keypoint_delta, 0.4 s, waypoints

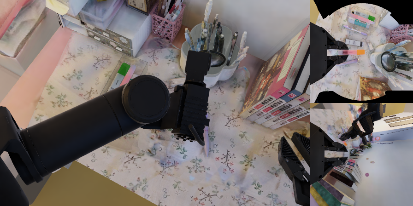R 259 612 176, -32 24 92, 94 -3 33, 21. L 72 773 269, 5 97 24, 98 0 -19, 22. Camera 833, 0 92 38, 100 0 0

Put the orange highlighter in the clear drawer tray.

R500500500496500499504499502 L358486580504498493519499503
